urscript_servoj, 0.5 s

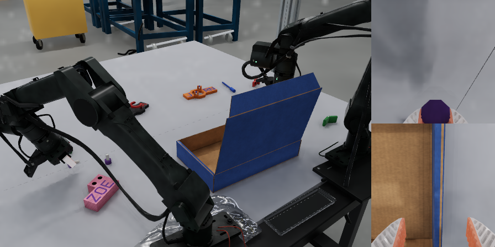R joints 32 83 57 -63 1 33, 207 -171 111, 2 -1 -100, -4 -100 1, 45. L joints 32 141 116 -74 26 -68, 420 432 40, 9 -44 -89, 99 15 2, 18. Camera -404 589 625, 71 -48 -51, -56 -83 0
servoj([0.5549, 1.4452, 0.9933, -1.1009, 0.0207, 0.5783]) # right
rq_move(129) # right
servoj([0.5517, 2.4617, 2.0217, -1.2887, 0.4560, -1.1899]) # left
rq_move(205) # left

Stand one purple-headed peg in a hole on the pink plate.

rq_move(127) # right
servoj([0.4431, 2.1499, 1.6943, -1.0836, 0.1459, -1.1019]) # left
rq_move(243) # left
